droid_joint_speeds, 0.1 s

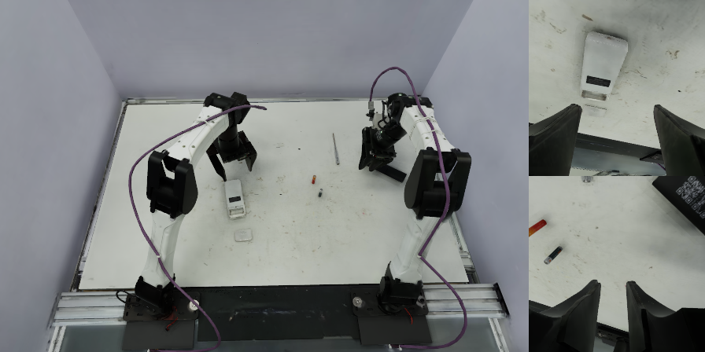R joints -6 119 102 -69 -17 -4, 386 -295 99, 11 30 -95, 0 -95 -30, 26. L joints -25 132 125 -84 -1 -50, 373 109 100, -1 2 -100, 43 -90 -3, 80. Camera -170 19 950, 52 0 -85, -2 -100 -2

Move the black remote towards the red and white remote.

[-0.16, -0.02, -0.02, 0.09, -0.13, -0.83, 0.72, 0.00, 0.03, 0.03, -0.01, 0.00, 0.01, 0.12]
